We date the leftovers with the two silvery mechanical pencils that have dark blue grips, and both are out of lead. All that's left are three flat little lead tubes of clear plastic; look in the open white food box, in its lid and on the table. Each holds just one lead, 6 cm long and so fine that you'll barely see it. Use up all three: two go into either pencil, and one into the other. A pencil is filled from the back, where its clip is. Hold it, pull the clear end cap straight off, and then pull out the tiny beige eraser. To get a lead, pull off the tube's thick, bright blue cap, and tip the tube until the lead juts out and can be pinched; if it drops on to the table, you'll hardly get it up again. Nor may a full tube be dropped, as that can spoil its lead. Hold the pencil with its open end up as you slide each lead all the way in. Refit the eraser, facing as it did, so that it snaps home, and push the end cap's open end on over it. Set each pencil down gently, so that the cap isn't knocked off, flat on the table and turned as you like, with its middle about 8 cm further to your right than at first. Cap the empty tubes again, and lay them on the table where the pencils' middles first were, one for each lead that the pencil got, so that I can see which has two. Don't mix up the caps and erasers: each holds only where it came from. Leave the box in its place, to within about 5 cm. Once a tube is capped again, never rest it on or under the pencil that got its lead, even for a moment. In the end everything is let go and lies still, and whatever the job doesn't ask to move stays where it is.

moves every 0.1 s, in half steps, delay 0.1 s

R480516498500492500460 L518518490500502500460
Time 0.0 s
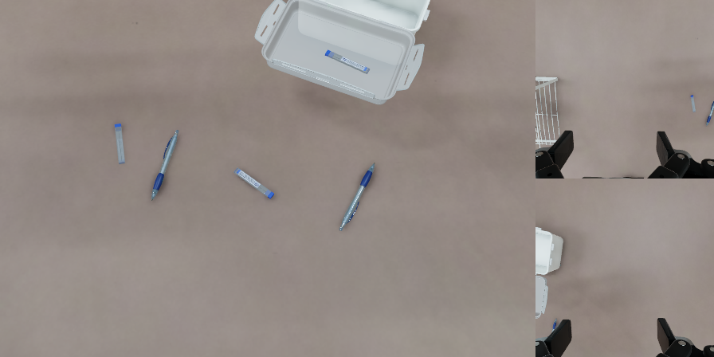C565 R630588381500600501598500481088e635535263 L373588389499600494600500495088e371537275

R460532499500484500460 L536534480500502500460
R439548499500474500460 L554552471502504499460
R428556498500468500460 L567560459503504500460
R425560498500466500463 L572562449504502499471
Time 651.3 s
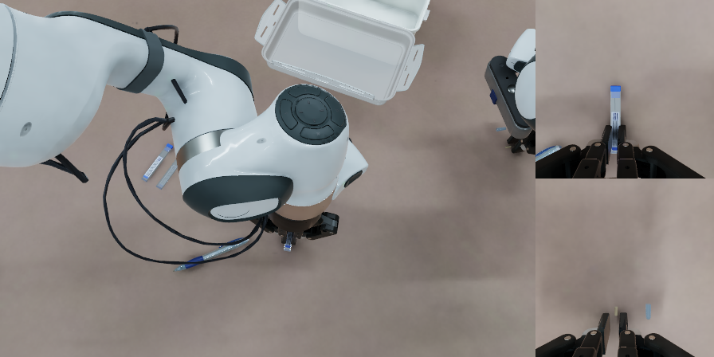C565 R611698356501600500481500598014e618544281 L515698315500600500598500483010e423564286

L495496497
L496496498
L496496498
L497496497
L497496497
L497496497
L499496498
L500496500
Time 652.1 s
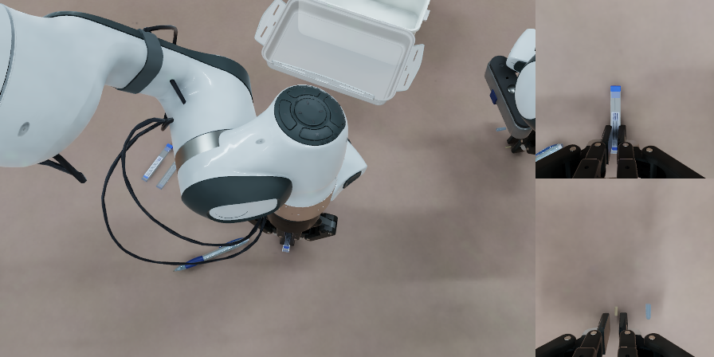C565 R611698356501600500481500598014e618544281 L515698315499600499598501483010e422564286

L501496502
L503496503
hold
hold
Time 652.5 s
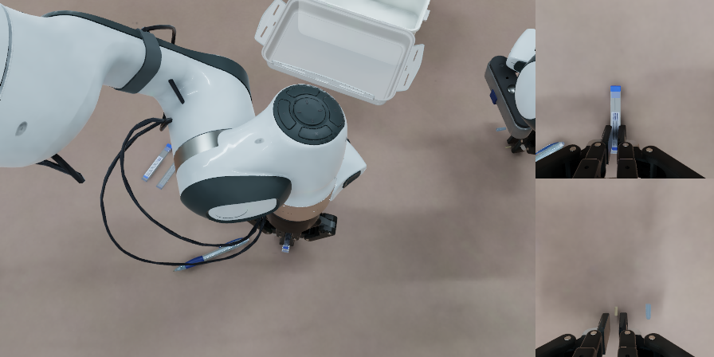C565 R611698356501600500481500598014e618544281 L515698315499600499599501483010e422563286

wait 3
L501476502
L501452502
L499424498499504498500
L495404497496508495500
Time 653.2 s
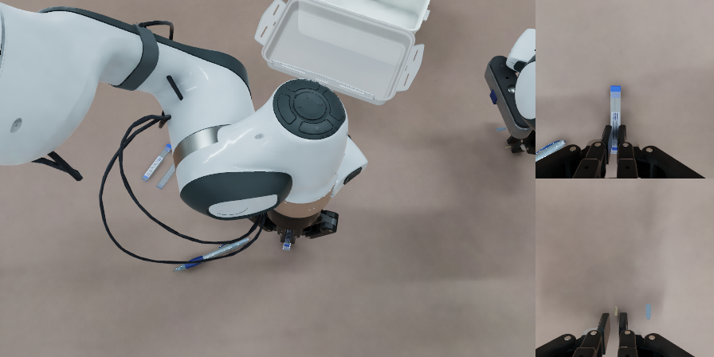C565 R611698356501600500481500598014e618544281 L515695315500600499599500483010e421562285

L492414496496508495500
L482430494491516489500
L474446491487524485500
L471460488480532480500
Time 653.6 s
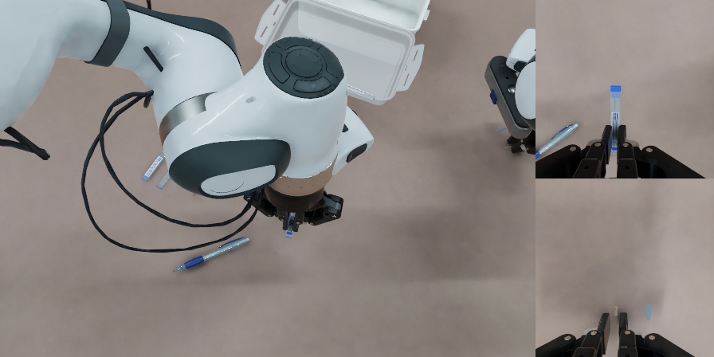C565 R611698356501600500481500598014e618544281 L515682315503600496597496477010e415556284

L471466490479536476500
R500472500501500502510 L474468491480536473500
R499446498501500502510 L477468491481536471500
R479426491507498499500 L482470491484532474500
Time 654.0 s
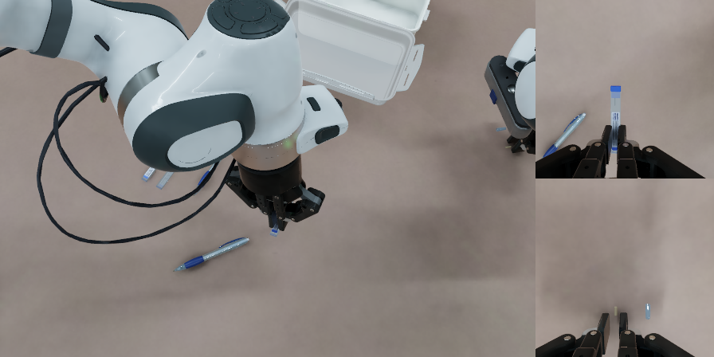C565 R611697357501600500481500598019e618543281 L510676313512598482590482461010e407552286

R456410479512498498493 L485470492485528476500
R438406466516498500492 L491472492488524479500
R422414448518496500493 L491472492489524481500
R419426438521496500500 L491472492489524483500
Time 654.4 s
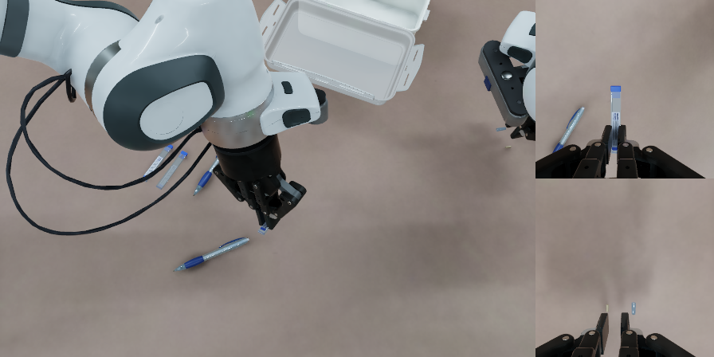C565 R606688359505600505479496598017e621540275 L507673312520594471580467449010e400550289

R419434435523494499500 L491472492487524482500
R438448445518496503500 L493478495490516488500
R435450448518496503500 L495478497488516486500
R430450451521494503500 L496478495488518486500
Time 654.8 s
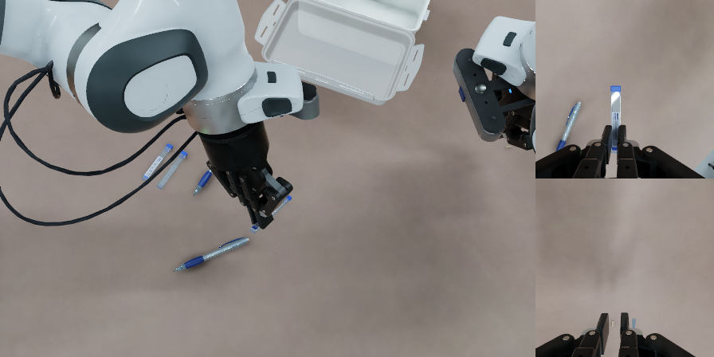C565 R596680353509599515476488596016e625536266 L505669311523590464571459443010e395550291

R421446449524494501500 L496476493486520483500
R430454451518494503500 L500480497488516486500
R429454447517494504500 L502480499487516485500
R431452446518494503500 L503480497484518484500
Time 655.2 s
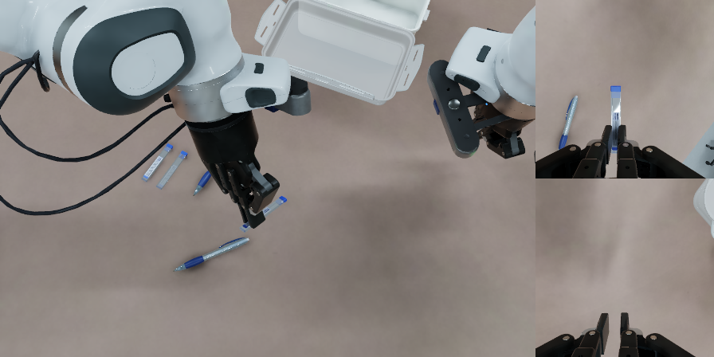C565 R585675350510596525472478594016e627535261 L502666310524587457562452438010e392549292

R425446445523494502500 L505478496482520481500
R439454446518494503500 L508482501484516484500
R437456443518494506500 L511478504483516483500
R435456445519492507500 L514476504482516481500
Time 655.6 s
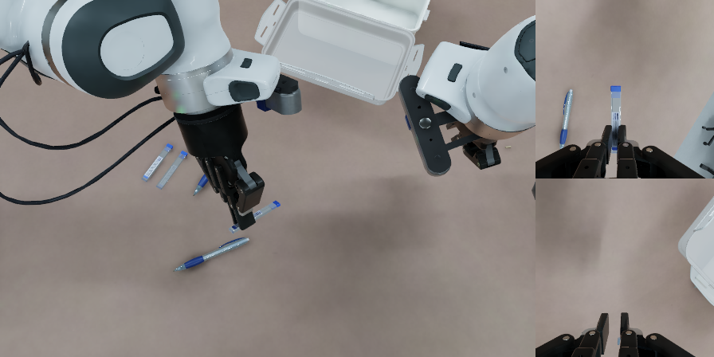C565 R574669346510593535469469590016e628534257 L499664308524583450553446435010e389550294

R427456441522492510500 L513472503480520480500
R442464444518494509500 L515476506485514482500
R440468441517492514500 L514474507485516482500
R437470441520490520500 L512472505482518481500
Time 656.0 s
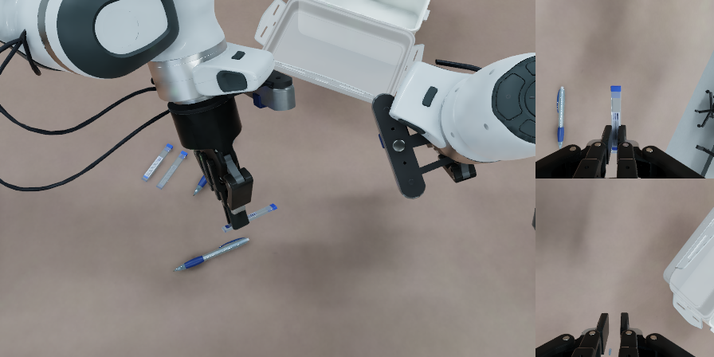C565 R564665341506589544467460585016e628534254 L497662307523579443543439433010e387552297

R427472436522488523500 L510468502480520480500
R445478441515490521500 L515474508483514483500
R444482437515490524500 L519480510487506488500
R439482437517488530500 L522488510491502492500
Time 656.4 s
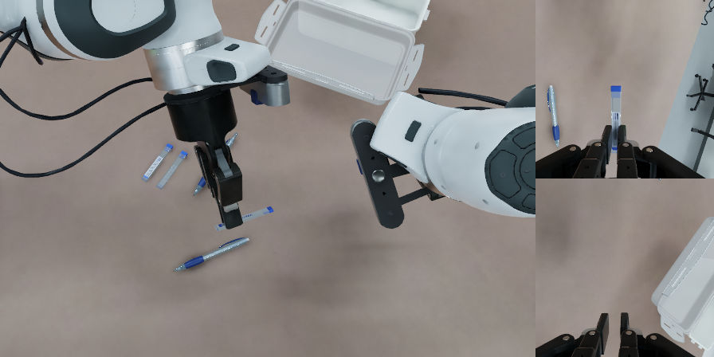C565 R553663336497584554467449579016e628534252 L495659306522574436532433433010e386554300

R441484440516488531500 L522490510494500492500
R435486435513488531500 L522490510495498494500
R429488434512488529500 L520490512496498495500
R422488435510488528500 L517492511496498495500
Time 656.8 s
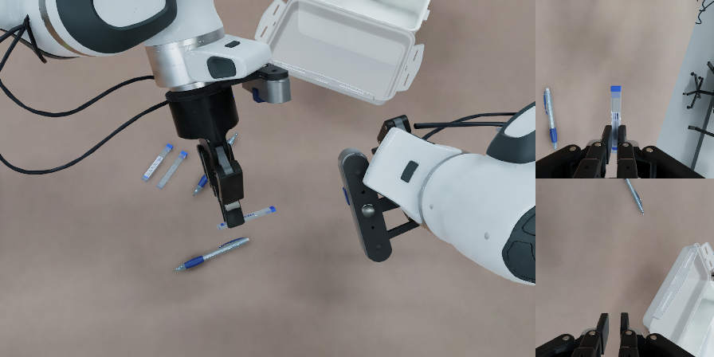C565 R544661331484577562470437571016e627534251 L496658306523572435530431434010e385555301

R413490437508490522500 L511496509
R406492441504492515500 L504500505
R407498445503494510500
R412504448500496506500 L497504500
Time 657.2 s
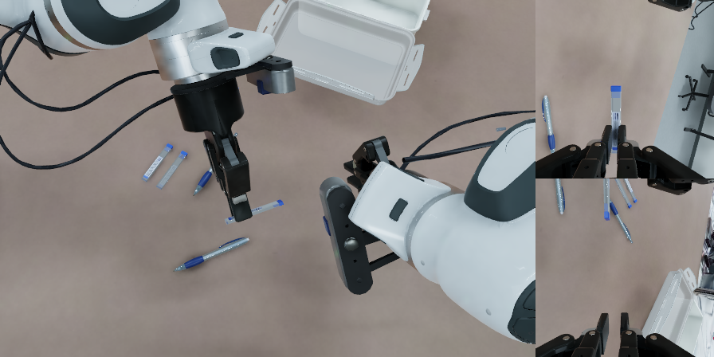C565 R533659324473571565474429566016e625534250 L498657308525570433529429436010e385557303

R425512454 L496502498
R438516461494500502500 L496502498
R450516466493500501500 L496502501
R460514468493502501500 L494504502
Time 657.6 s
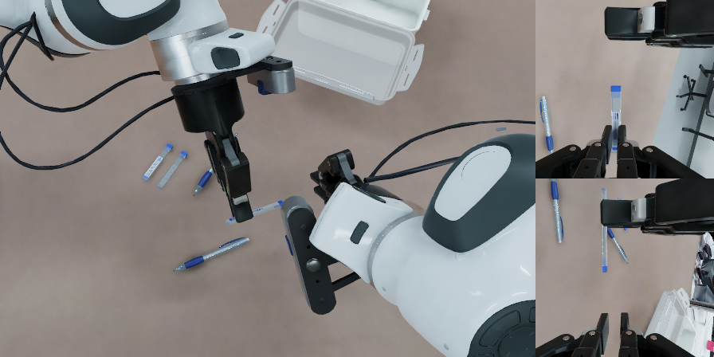C565 R522658320471569566474428564016e621535251 L499657307526569433529428437010e385558304

R469514469493502501500 L494504502
R473512468494500500500 L496502501
R476512468494500500500
R476510468494500500500
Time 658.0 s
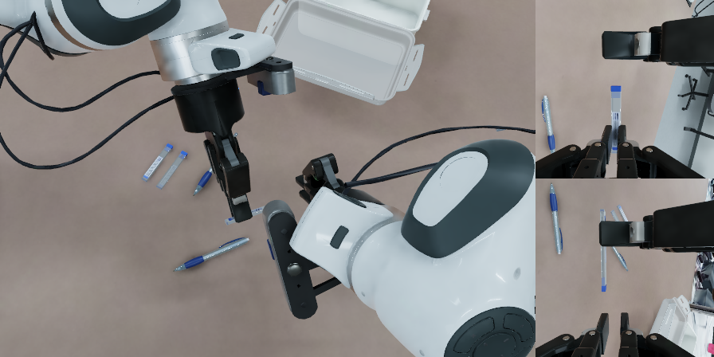C565 R518658319470569566475428564016e618535253 L498658308525570433529429436010e385558304

R476510468493500498500
R480512470493500498500
R485512473493500498500
R492512475495500497500
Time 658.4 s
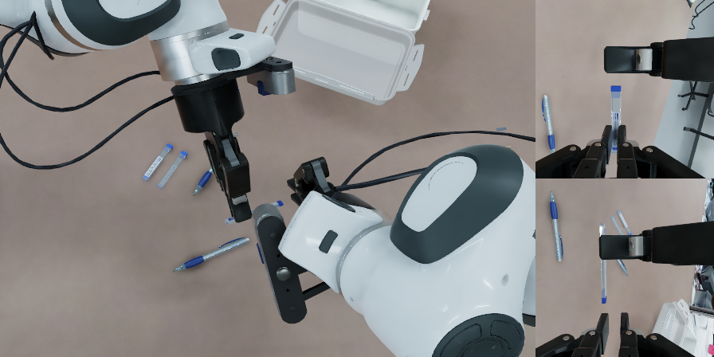C565 R516658318470569566476428565016e617536253 L498658308525570433529429436010e385558304

R495512475495500497500
R496512477495500497500
R495510475495498497500
R496510480
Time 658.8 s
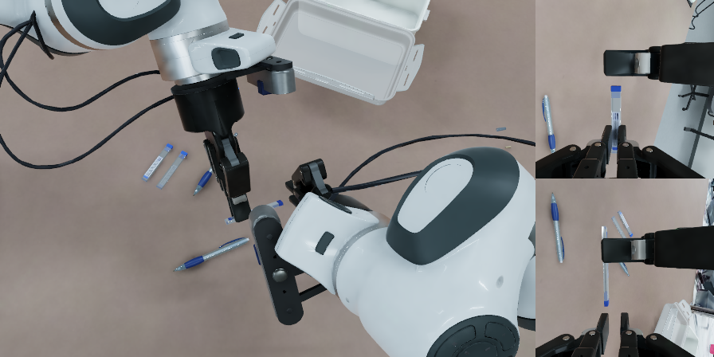C565 R515658317471569566476428565016e617536253 L498658308525570433529429436010e385557304

R498506486
R500504494
hold
hold
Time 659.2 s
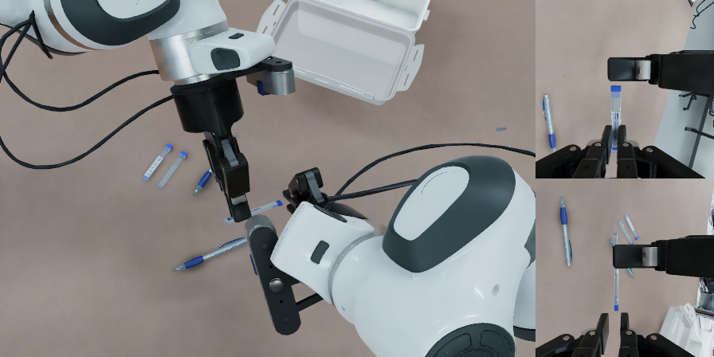C565 R515659314471571564474429566016e616536253 L498657308524571434529429436010e385557303

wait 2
R497498497
R491496495
R486494493
R481492490500500503500
R481492490
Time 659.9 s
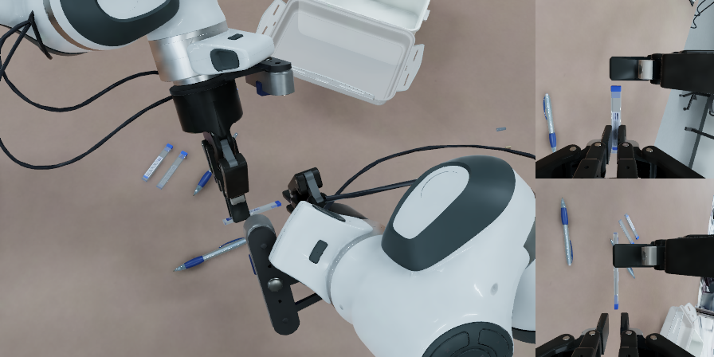C565 R514659314471571564474430566016e616536253 L498658308524571434529429436010e385557303

R485496492
R489498496
R492498496
R493498498
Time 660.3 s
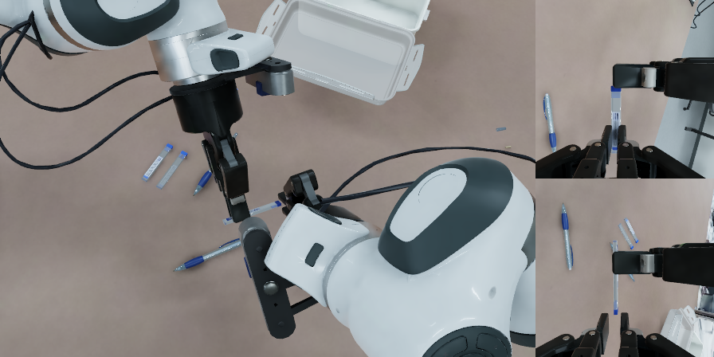C565 R513659313470571564474430566016e616536253 L498658308524571434529429436010e385557303

R493498498
R493500498
R494500500
hold
hold
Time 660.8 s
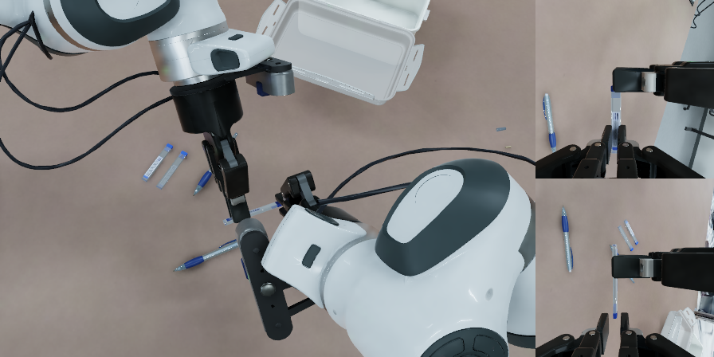C565 R512658313470571564474430566016e616536253 L498658308524571434529429436010e385557303

hold
hold
hold
R502500499500502500486
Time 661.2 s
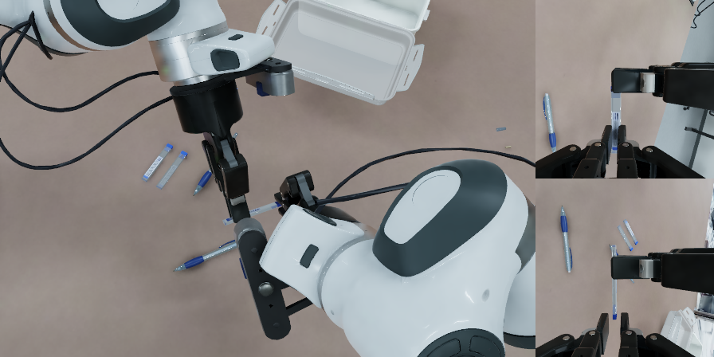C565 R512659313470571564475429566016e615536253 L498658308524571434529429435010e385557303

R502500499500502500486
R502500499500500500487
hold
hold
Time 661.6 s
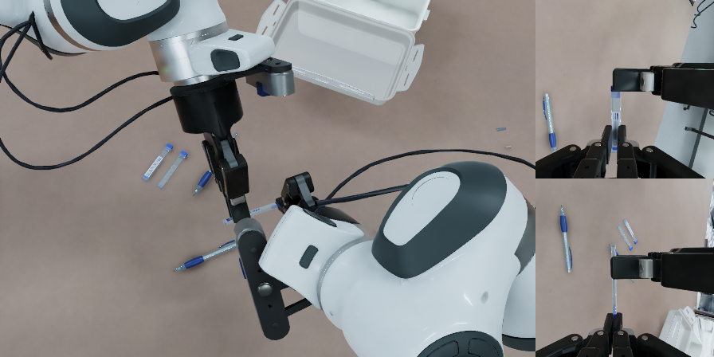C565 R512659313471571564475429566004e615536253 L498658308524571434529430435010e385557303

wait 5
R511500504
R521500509
R521500509
R527500511
R532500510
R536500512
R539500512 L499498496
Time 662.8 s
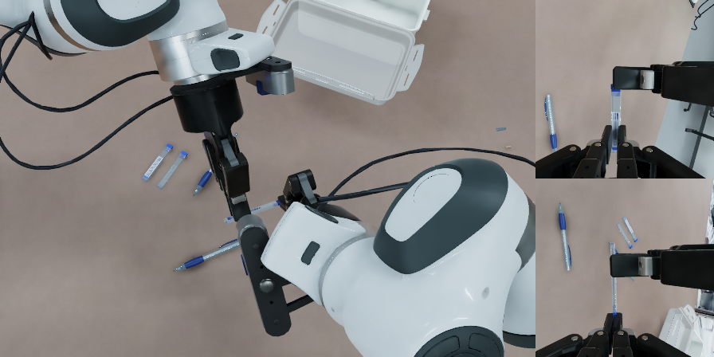C565 R513659314471571564476430567004e615536253 L498658308525571434530430435010e385557303

R542498512 L499496496
R540492511 L500498497
R533486509
R526482507
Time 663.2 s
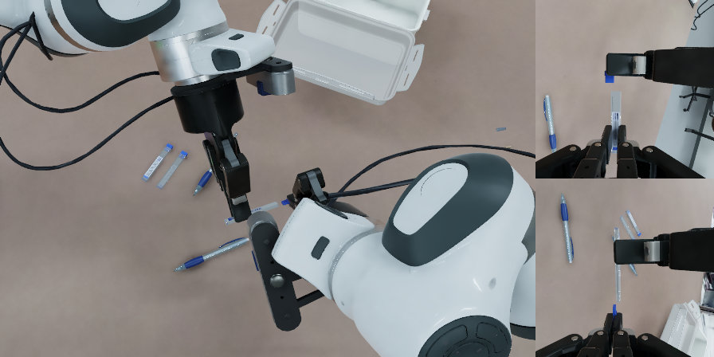C565 R516661315472572564475431568004e616536254 L498658308525571434530430436010e385557303

R521480503
R520480502
R520482502
R520482502
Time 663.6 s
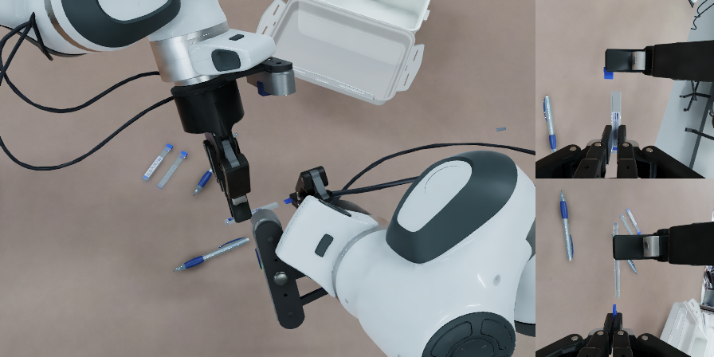C565 R517661316472572564475431567004e616536253 L498658308525571434529430435010e385557303

R520484502
R514486501
R508492501
hold
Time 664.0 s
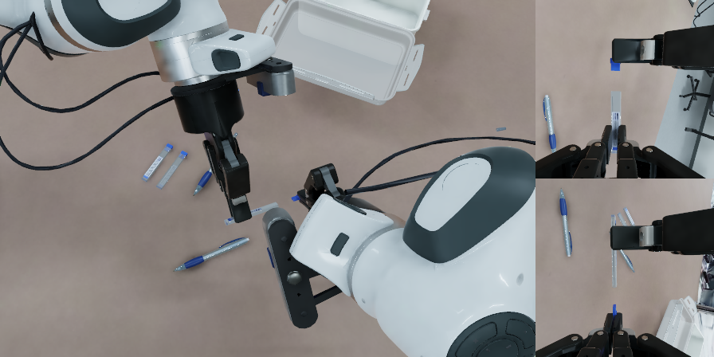C565 R519659316471571564475429566004e619535252 L498658308525571434529429436010e385557303

hold
R496506501
R494506502
R494506502
R494506502
R494506502
R494506502
R494506502
R494506502
R494506502
R494504502
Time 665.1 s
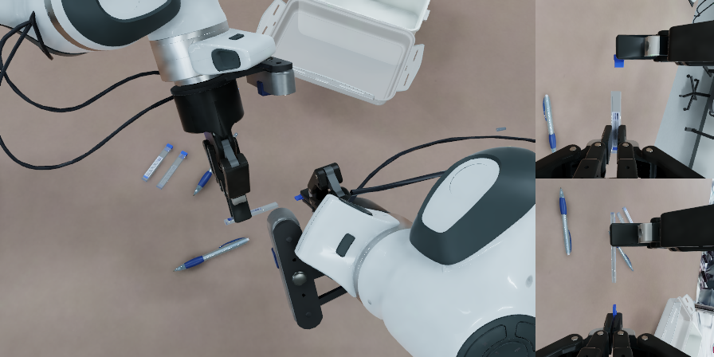C565 R520658316470571564475429566004e620535251 L498658308525571434529429436010e385557303

R493502501
R493500501
R496500501
hold
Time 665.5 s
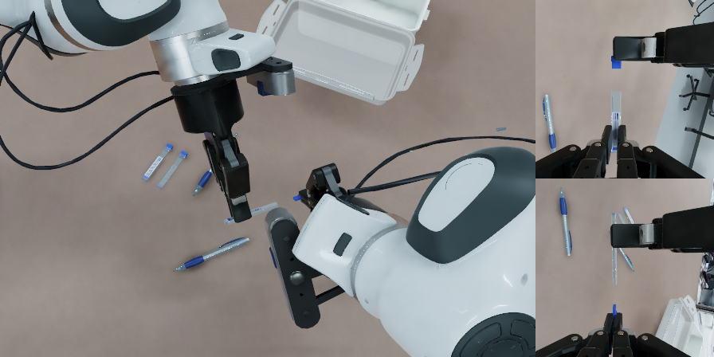C565 R519659316471571564475429566004e619535252 L498658308525571434529429436010e385557303

hold
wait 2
R525500511498502494497
R549502524493506488497
R575504536487508482497
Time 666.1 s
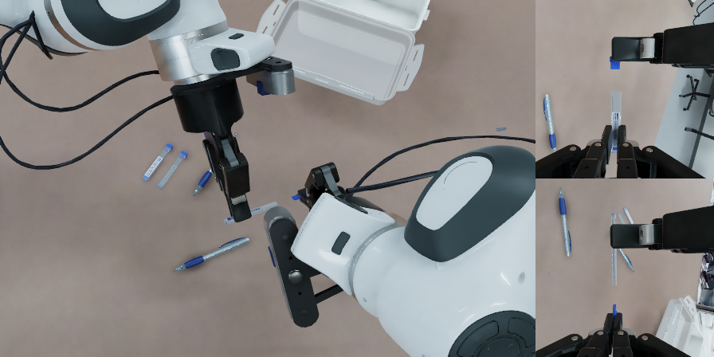C565 R519659317471571564475430567004e619535252 L498658308525571434529429436010e385557303

R596504540484508477497
R606502536484508477497
R586496519489506483497
R587490513489506483497
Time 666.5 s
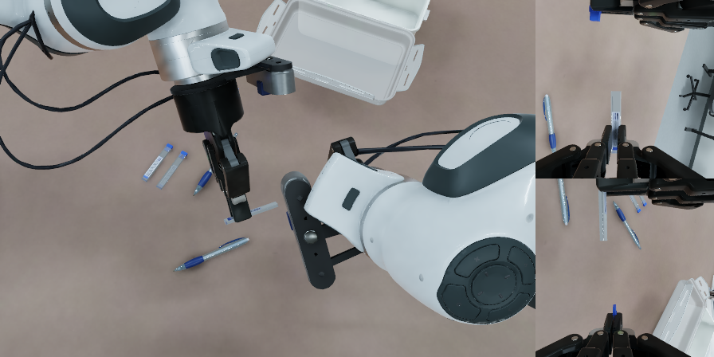C565 R529661325481578560471437572004e620535253 L498658308525571434529429436010e385557303

R591488512487508482497
R605488519486508480497
R591488515490506485497
R597490515490508485497
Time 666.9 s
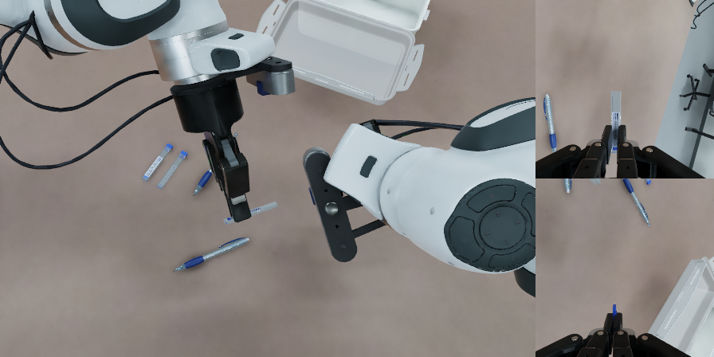C565 R539662330490583556469444577004e623535253 L498658308524571434529430435010e385557303

R600492513487508485497
R609494515485508482497
R590492508487506485497
R593494508487508488497
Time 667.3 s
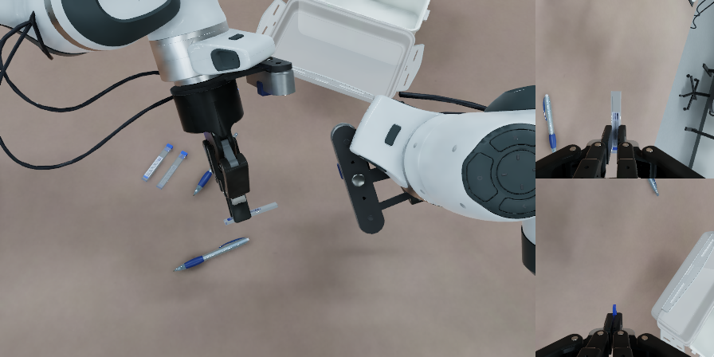C565 R550663335498586551468451581004e626534253 L498658308525571434529429436010e385557303

R596498505485508489497
R609500508483508489497
R589496501487506490497
R592498498486508493497
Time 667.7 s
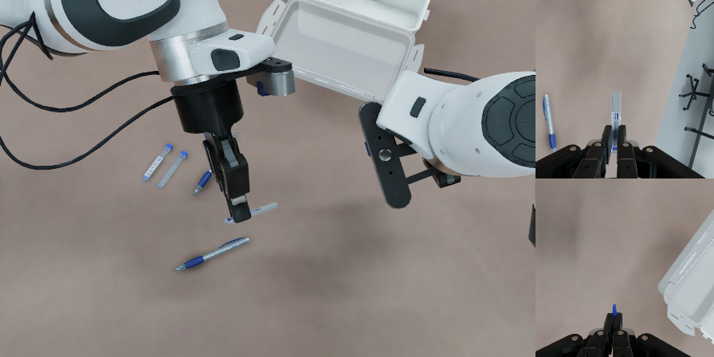C565 R561664340504589546468458585004e628534253 L498658308525571434529429436010e385557303

R594500494485508494497
R604504496481508495497
R587500492485506497497
R589502491484508500497
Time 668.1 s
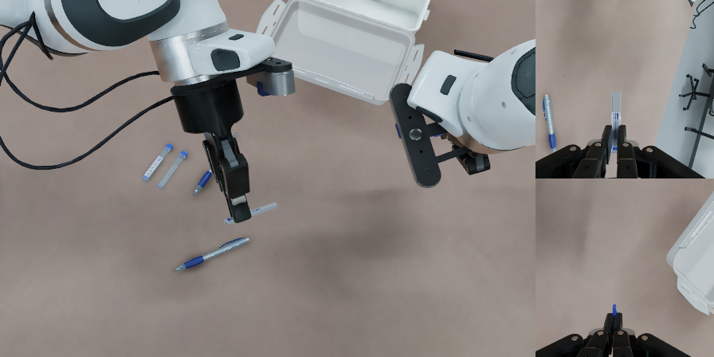C565 R572666344509591540470464588004e630534254 L498658308525571434529429436010e385557303

R589504488484508503497
R596508487480508504497
R577504485484506506497
R575506484485506507497
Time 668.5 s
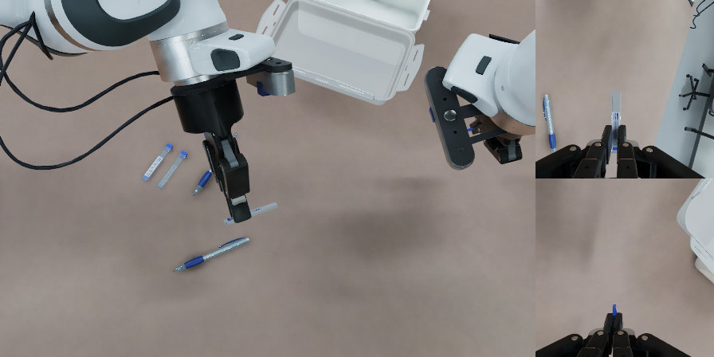C565 R585668348511594534474470592004e632534254 L498658308525571434529429436010e385557303

R577508482485506510497
R585512483481508511497
R568508482485506510497
R568508485483506511497
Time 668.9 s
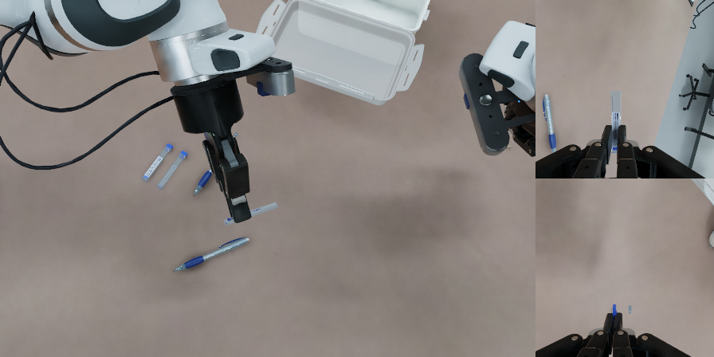C565 R597671350511596527479476595004e634534255 L498658308525571434529429436010e385557303

R568512485483506511497
R578516487482506513497
R562514484485504510497
R565518487483506511497
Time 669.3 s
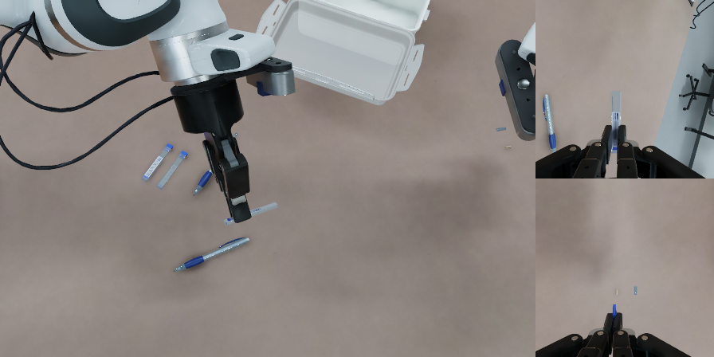C565 R608672352509597521483481597004e637534256 L498658308525571434529429436010e385557303

R565522487483506511497
R574528492481508511497
R560524491484506509497
R563524497482506507497
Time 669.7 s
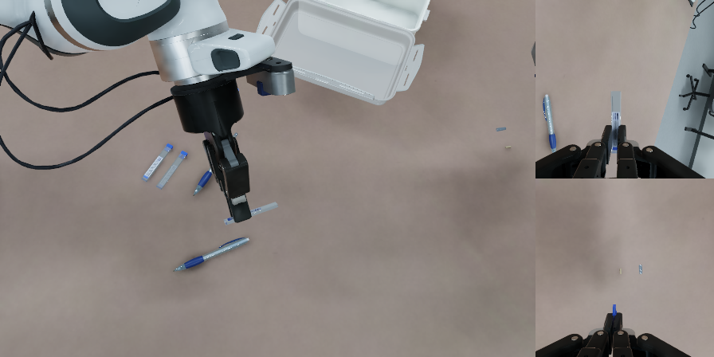C565 R619674353506599515488486598004e638534258 L498658308525571434529429436010e385557303

R564524501481506508497
R573526506479508510497
R559520505482506507497
R555536506484506506497
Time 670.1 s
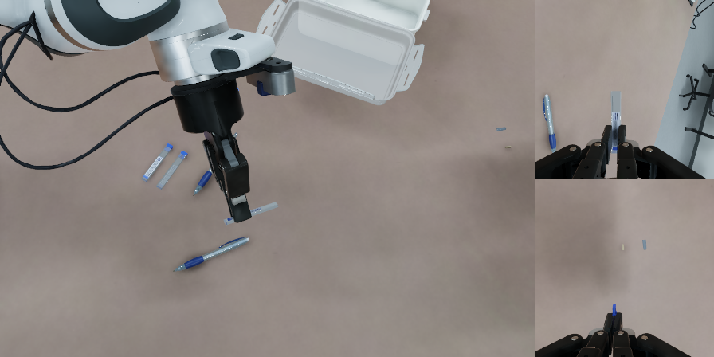C565 R630677354503600508492492599004e637535261 L498658308525571434529429436010e385557303

R544552502484504506497
R533552499485502507497
R521562498488502505497
R507562496491500505497
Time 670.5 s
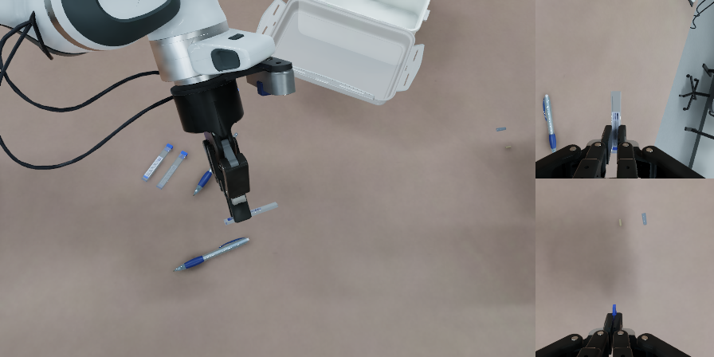C565 R638683356502600503495497600004e633536268 L498658308525571434529429436010e385557303

R495556497495500504497
R489552496
R488544495
R488536495497498505497
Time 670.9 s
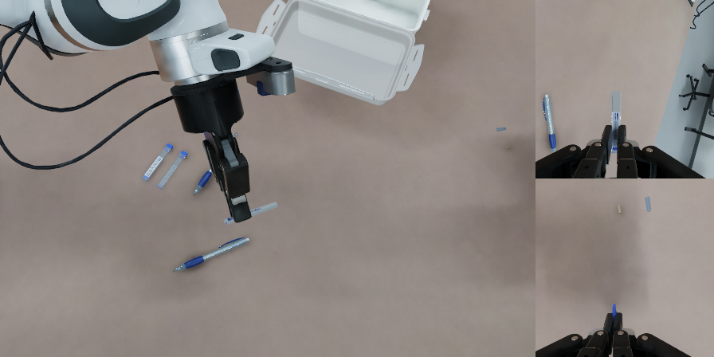C565 R640690356503600501496499600004e627539276 L498658308525571434529429436010e385557303

R491528495498500507497
R491524495498500507497
R491520495498500507497
R488518495498500507497
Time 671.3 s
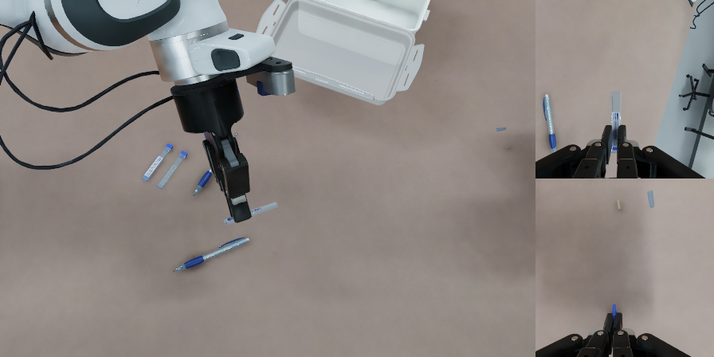C565 R640694356503600500496500600004e625541280 L498658308525571434529429436010e385557303

R488516495500500506497
R488514495
R488512492500500506497
R488510492498500507497
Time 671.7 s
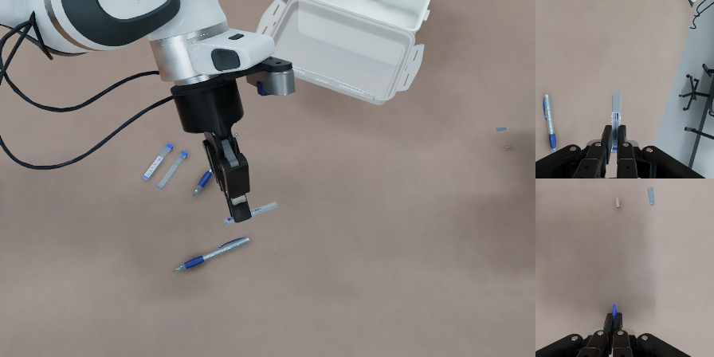C565 R640696356503600500496500600004e624542281 L498658308525571434529429436010e385557303

R488510492498500507497
R489510493498500507497
R489510493498500507497
R489510493500498506497
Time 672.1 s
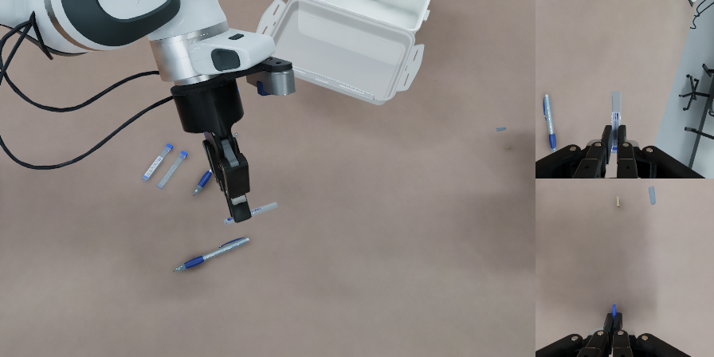C565 R640697356503600500496500600004e624543282 L498658308525571434529429436010e385557303

R488508492500498506497
R488508492500500506497
R488506492498500507497
R488506492498500507497
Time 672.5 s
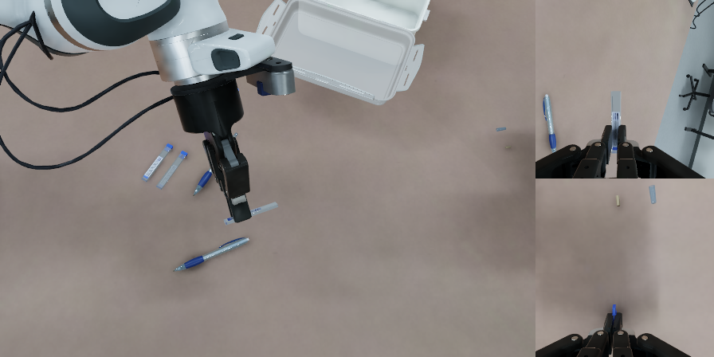C565 R640697356503600500495500600004e624543282 L498658308525571434529429436010e385557303

R491504492
R494502492
R495500494
R496500495
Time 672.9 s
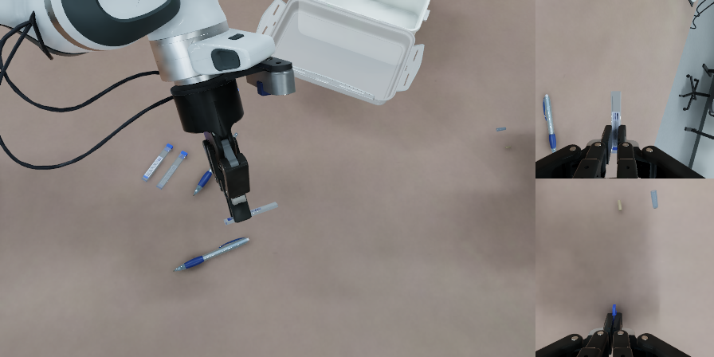C565 R639698356501600500495500600004e624543283 L498658308525571434529429436010e385557303

R496500495
hold
hold
hold
